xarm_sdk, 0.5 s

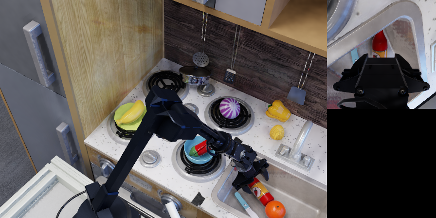R 329 -199 -17, 30 -31 -90, 84 -36 41, 44. Camera -228 -323 874, 52 38 -76, 59 -81 0
arm.set_servo_cartesian([329.2, -198.7, -16.6, 155.6, 8.8, 62.9])
arm.set_gripper_position(706)

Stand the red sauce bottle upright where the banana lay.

arm.set_servo_cartesian([327.3, -199.8, -21.5, 155.6, 8.9, 62.5])
arm.set_gripper_position(731)
